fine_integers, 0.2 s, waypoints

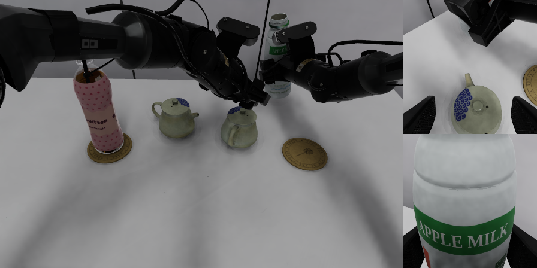R 622 -183 131, 93 19 -30, 25 -95 19, 67. L 484 -77 133, 55 -46 -70, -64 -77 0, 69. Camera 27 4 442, 73 -1 -68, 0 -100 2
62206,-18274,13144,24796,5079,18592,6660,48356,-7734,13318,25127,-9173,10568,6900

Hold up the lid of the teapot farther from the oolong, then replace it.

62212,-18273,13164,24786,5077,18606,3545,48250,-7972,13298,25030,-9121,10709,6990
